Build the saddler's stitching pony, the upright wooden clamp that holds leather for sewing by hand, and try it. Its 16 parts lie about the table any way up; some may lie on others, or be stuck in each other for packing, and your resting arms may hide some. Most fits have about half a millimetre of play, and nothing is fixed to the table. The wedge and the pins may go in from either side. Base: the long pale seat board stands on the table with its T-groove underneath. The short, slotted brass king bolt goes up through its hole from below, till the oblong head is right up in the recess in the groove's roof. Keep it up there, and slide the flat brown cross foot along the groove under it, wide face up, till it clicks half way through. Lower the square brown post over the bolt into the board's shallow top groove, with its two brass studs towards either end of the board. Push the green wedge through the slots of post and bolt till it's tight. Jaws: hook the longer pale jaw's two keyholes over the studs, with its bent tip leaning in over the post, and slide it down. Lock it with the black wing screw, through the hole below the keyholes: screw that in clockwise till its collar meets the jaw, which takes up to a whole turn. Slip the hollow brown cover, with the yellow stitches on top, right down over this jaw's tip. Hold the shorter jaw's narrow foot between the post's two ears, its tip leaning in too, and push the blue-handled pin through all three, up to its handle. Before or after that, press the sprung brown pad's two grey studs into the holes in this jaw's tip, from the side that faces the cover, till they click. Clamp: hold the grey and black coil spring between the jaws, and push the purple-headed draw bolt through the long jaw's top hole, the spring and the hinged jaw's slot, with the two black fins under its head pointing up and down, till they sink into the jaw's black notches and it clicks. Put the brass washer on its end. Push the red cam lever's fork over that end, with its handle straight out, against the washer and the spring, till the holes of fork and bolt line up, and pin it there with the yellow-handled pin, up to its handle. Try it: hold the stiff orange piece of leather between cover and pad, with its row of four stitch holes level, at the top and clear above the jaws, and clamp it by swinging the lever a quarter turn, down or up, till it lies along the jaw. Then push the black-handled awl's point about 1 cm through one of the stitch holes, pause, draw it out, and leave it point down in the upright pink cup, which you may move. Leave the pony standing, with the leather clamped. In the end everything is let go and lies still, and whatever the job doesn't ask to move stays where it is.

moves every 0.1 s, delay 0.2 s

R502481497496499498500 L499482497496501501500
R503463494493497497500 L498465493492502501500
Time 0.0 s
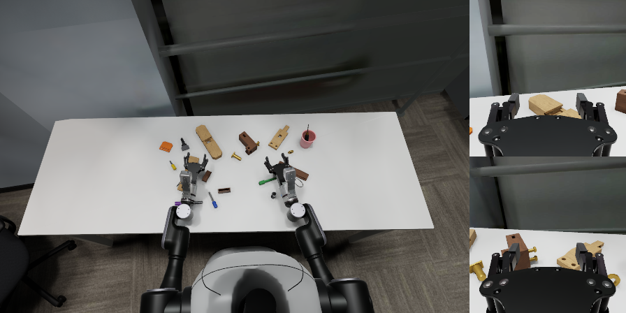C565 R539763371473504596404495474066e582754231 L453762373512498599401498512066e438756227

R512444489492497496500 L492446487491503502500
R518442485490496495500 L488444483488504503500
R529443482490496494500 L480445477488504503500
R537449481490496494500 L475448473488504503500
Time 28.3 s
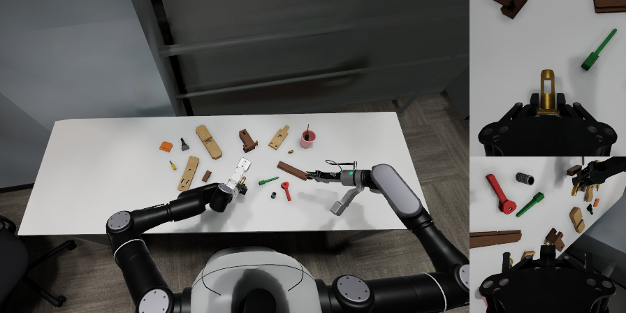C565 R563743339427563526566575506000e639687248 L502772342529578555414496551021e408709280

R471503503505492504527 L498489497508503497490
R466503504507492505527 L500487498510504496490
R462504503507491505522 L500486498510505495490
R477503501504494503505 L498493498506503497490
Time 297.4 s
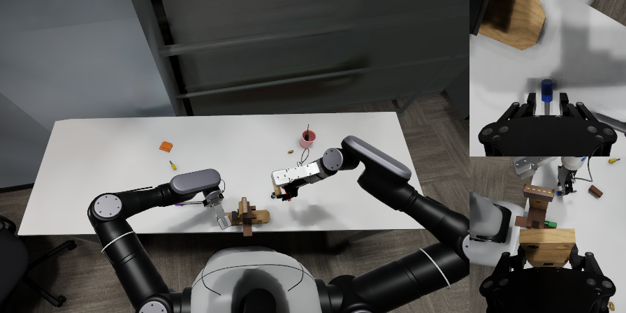C565 R528717313441581495519508402048e628656265 L473781322498600502589501546027e411678286

R476521490494506508490
R480518492495505506490
R485516494496503504490
R487513496498502503490
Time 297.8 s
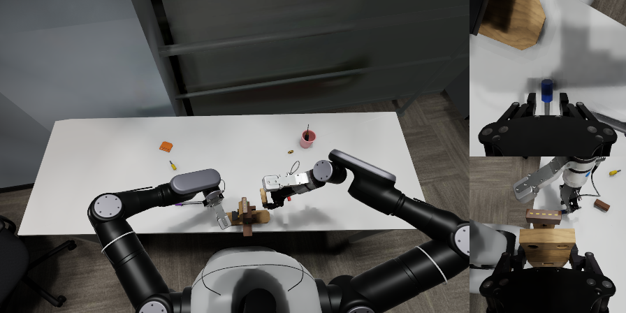C565 R519725309433574494511502401048e628660268 L473781322498600502589501546027e411678286

R490511498498502503490
R492509497
R495506499499501501490
R497505499
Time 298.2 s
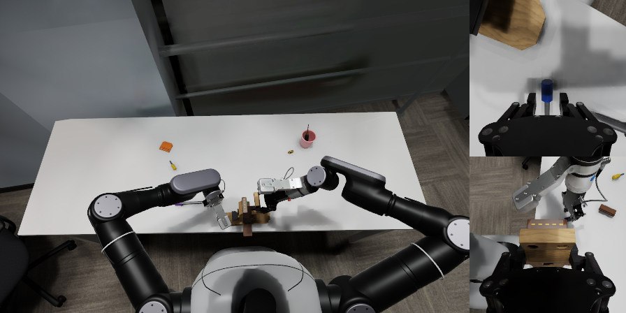C565 R515729308430571493509499400048e627661271 L473781322498600502589501546027e411678286

R499506501
R499508501
R499508501
R500507501
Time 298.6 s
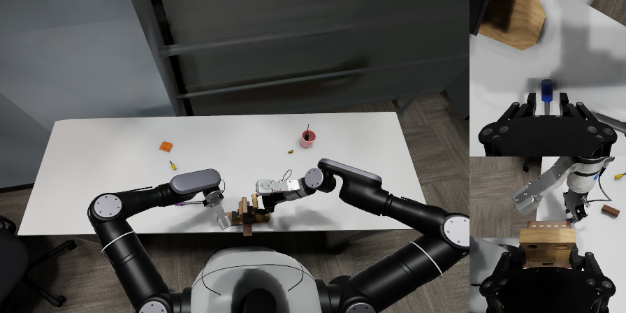C565 R514732307429570493508499400048e627662272 L473781322498600502589501546027e411678286

R500504501
R500502502
hold
R501500502
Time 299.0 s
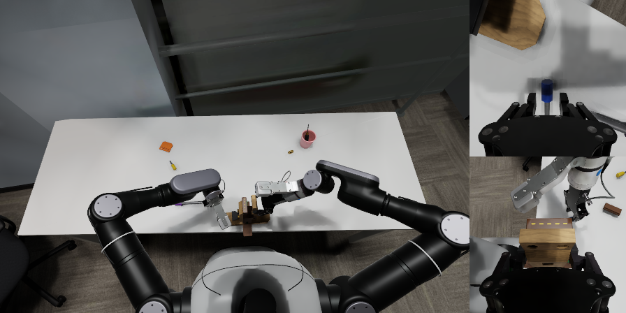C565 R513733307429570493509499400048e626662273 L473781322498600502589501546027e411678286

R501499503
R501499503
R501499502
hold
hold
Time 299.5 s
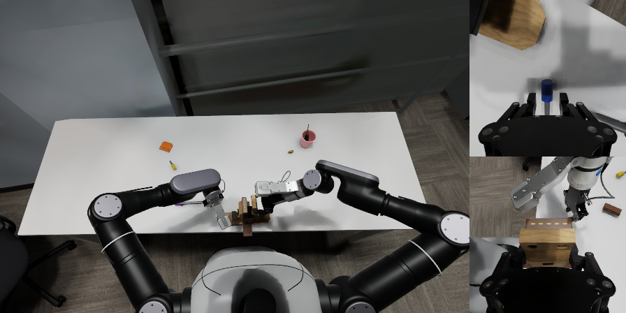C565 R513733307430571493509499400048e627662272 L473781322498600502589501546027e411678286

hold
R500500498503500500490
R500501496506500500490
R499501493506500501490
R499501492506500501490
R499500492506500501490
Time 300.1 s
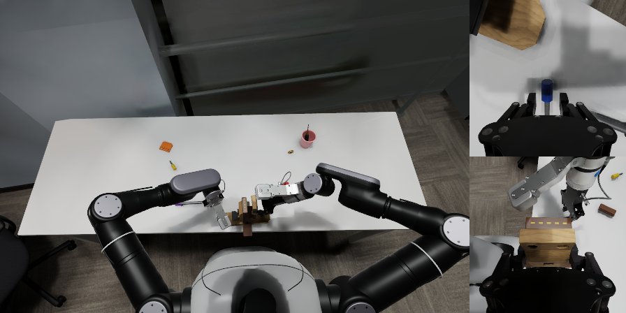C565 R514733307429571499508506401048e628663271 L473781322498600502589501546027e411678286

R499500492506499501490
R500501493507499501490
R499501493507500501490
R499500492506500501490
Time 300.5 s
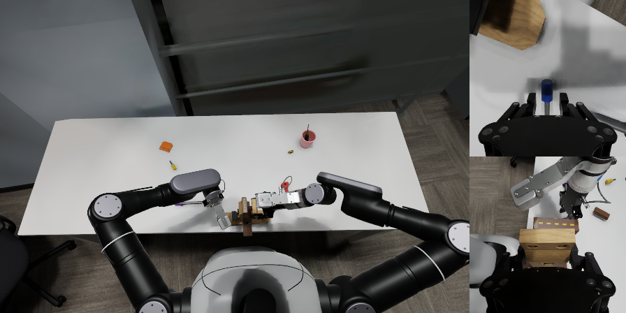C565 R513734304428569507508518402048e631665267 L473781322498600502589501546027e411678286

R499500492506500500490
R500502495503500500490
R500504497e502507499
R500505499e502507501
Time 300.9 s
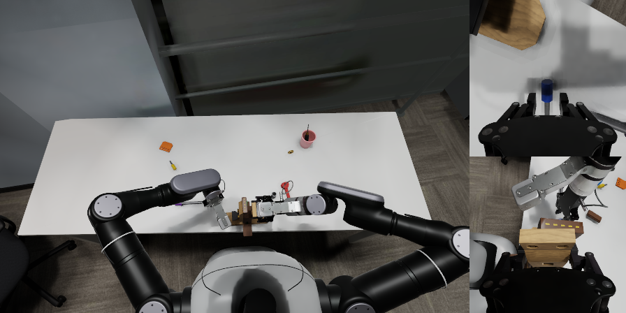C565 R513734302428569511508524403048e632666265 L473781322498600502589501546027e411678286

R500504499
R500502499
R500501498
R500500497
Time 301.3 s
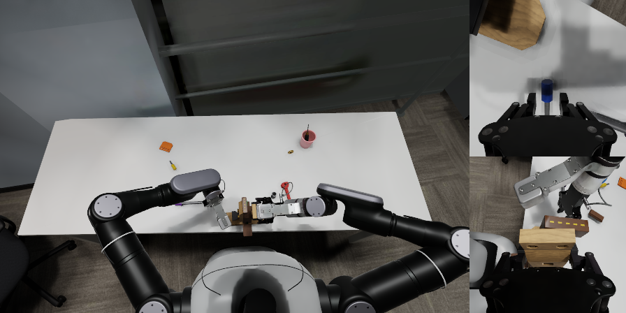C565 R514735302428569511508524403048e632668264 L473781322498600502589501546027e411678286

R500500496
R499500498498500500490
R499501500496500500490
R499501503495500500490
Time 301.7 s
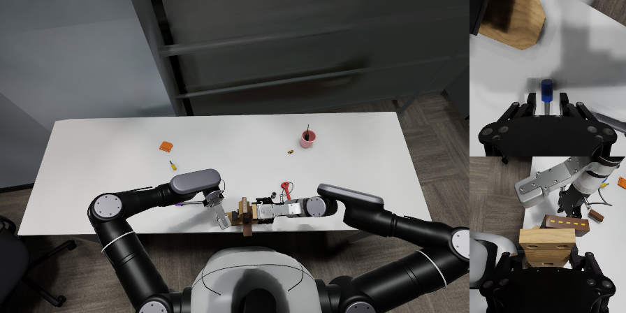C565 R513735301428569510508523403048e632667265 L473781322498600502589501546027e411678286

R499500504495500500490
R499500503495499500490
R499500503495499500490
R499501503495500500490
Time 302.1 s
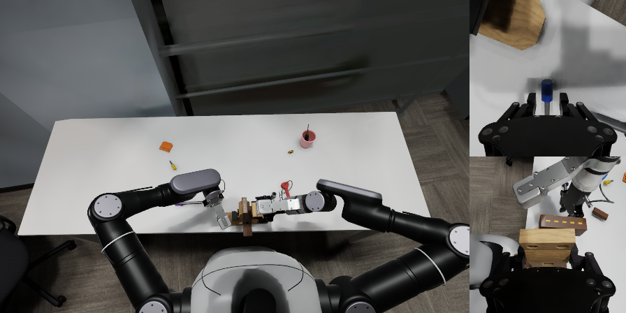C565 R513736303428569505508516402048e631666267 L473781322498600502589501546027e411678286

R499501503495500500490
R499501503495500500490
R499501504495499500490
R499501503495499500490
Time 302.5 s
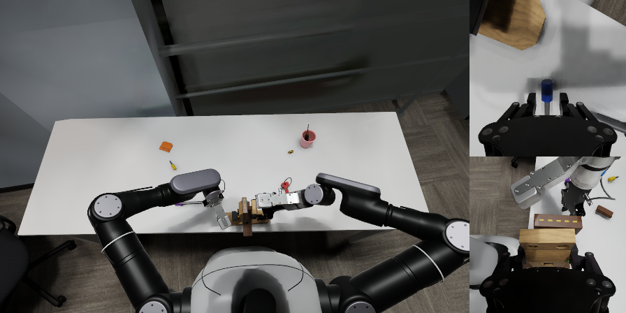C565 R513736305429570501508509401048e629665270 L473781322498600502589501546027e411678286

R499502504495500500490
R499502503496500500490
R499503503496500500490
R499503502497500500490
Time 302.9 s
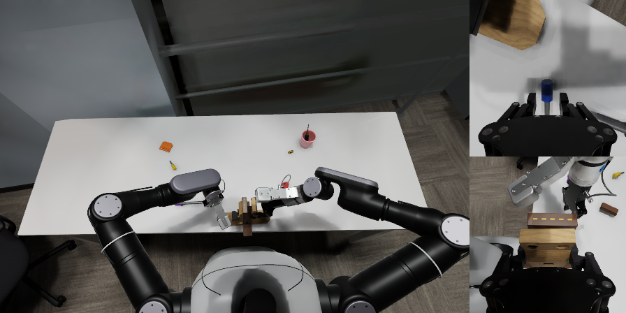C565 R513737306429570497508504400048e627664272 L473781322498600502589501546027e411678286

R499503503497499500490
R499501501
hold
hold
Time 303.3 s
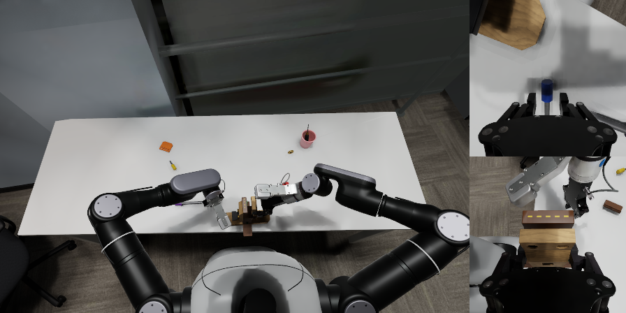C565 R513738308429571494508500400048e626664274 L473781322498600502589501546027e411678286

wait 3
R499501500
R500502500
R500503500
R501504500
R501505500
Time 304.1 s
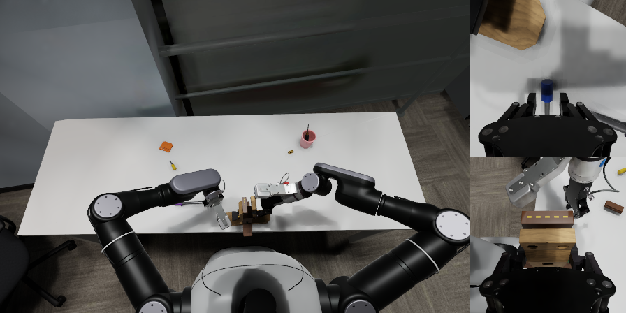C565 R513738307429570494509500400048e626664274 L473781322498600502589501546027e411678286

R501506500
R501506500
R501505500
R500505500
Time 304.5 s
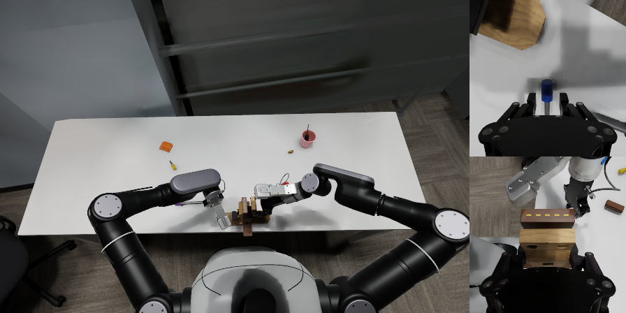C565 R513739307429570494509500400048e626665275 L473781322498600502589501546027e411678286

R500505500
R501506500
R501506500
R501506500
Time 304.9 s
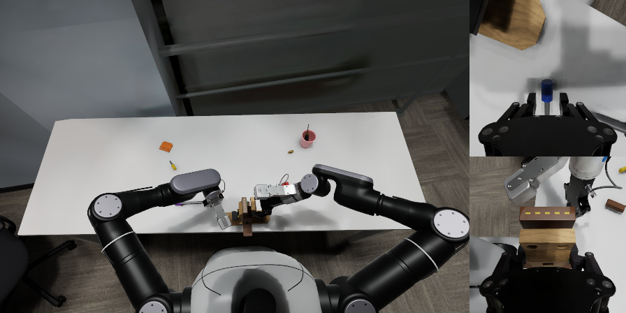C565 R513741307429570494509500400048e625665275 L473781322498600502589501546027e411678286

R501505500
R501505500
R501506500
R501506500
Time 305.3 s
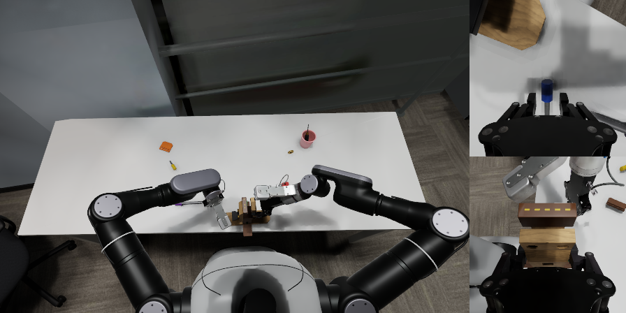C565 R513742307429570494509500400048e625666276 L473781322498600502589501546027e411678286

R501505500
R501505500e501506500
R501506500e501507500
R500505500
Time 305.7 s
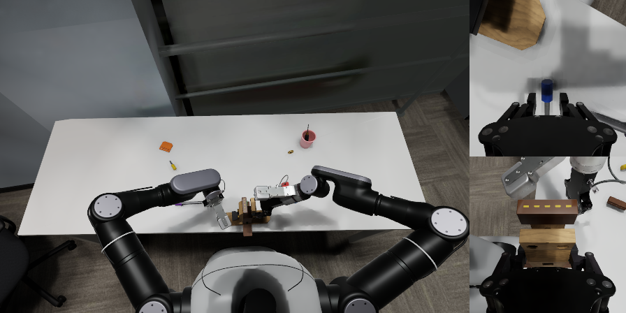C565 R513744307429570494509500400048e625666276 L473781322498600502589501546027e411678286

R501505500
R500500500
R500500500500500500490
hold
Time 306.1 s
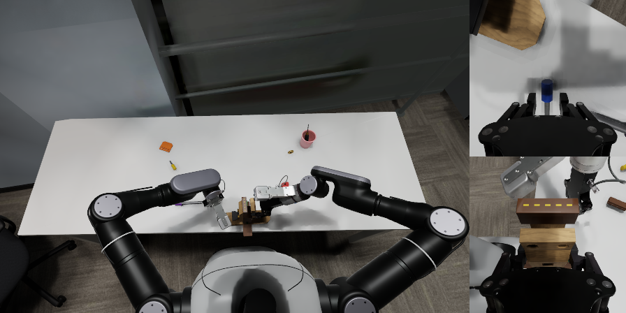C565 R513744308429570494509500400048e625667276 L473781322498600502589501546027e411678286

hold
hold
hold
R501500500 L500500501499500499500
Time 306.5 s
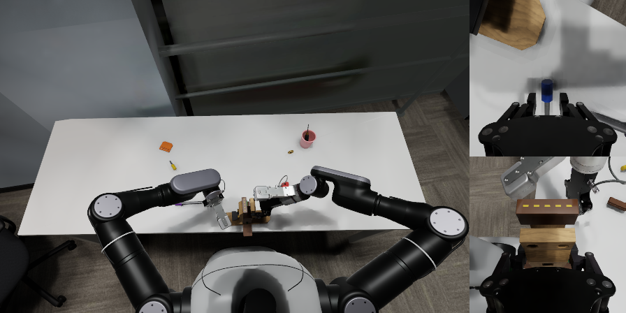C565 R512744308428570494509500400048e625667276 L473781321498600502589501545027e411678286

R501498500 L500500502
L500500502
hold
hold
hold
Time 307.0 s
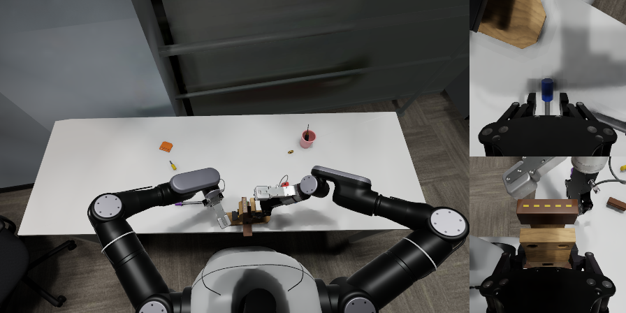C565 R513744308429570494509500400048e626667276 L473781322499600501589500546027e411678287

L500506501
L500512501
L500513500
L500511499
L499509499
L499509499
